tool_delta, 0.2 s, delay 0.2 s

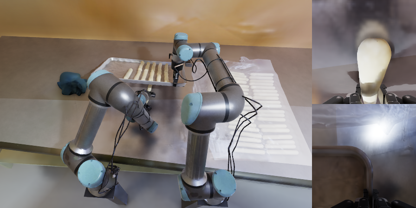R 143 868 763, -3 96 -29, -9 -30 -95, 9. L -35 1062 851, 16 64 75, -98 0 21, 31. Camera 1080, 2 82 57, 100 -2 0

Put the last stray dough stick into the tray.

R500500500500500500491 L500500501500500500506
